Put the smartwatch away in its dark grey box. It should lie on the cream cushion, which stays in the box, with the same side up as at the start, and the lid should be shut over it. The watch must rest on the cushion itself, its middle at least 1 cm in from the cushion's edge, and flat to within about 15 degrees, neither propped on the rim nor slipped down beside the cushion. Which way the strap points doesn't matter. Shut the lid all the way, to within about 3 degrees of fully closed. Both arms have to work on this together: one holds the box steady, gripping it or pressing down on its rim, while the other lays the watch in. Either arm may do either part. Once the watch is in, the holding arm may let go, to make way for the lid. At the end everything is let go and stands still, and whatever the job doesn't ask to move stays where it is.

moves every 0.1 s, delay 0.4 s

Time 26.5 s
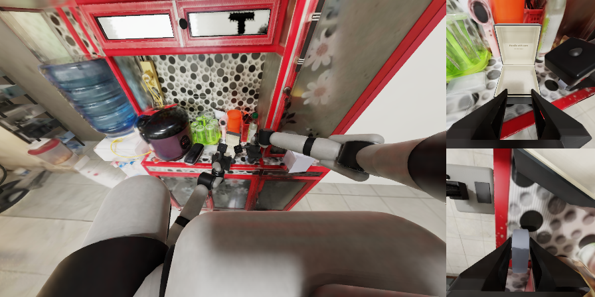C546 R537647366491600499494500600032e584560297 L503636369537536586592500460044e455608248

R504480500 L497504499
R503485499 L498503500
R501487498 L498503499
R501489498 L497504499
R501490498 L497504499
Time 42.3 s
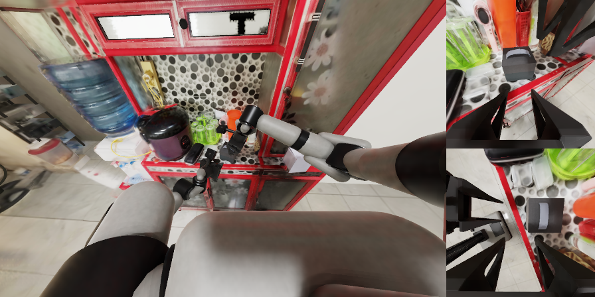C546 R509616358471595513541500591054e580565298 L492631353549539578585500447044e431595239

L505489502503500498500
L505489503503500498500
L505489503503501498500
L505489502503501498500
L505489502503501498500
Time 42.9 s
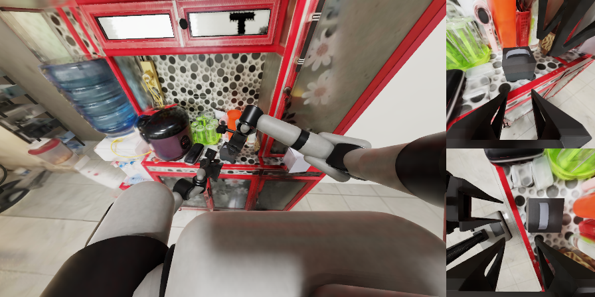C546 R509616358471595513541500591054e580565298 L492631353549539578585500447044e431595239

done
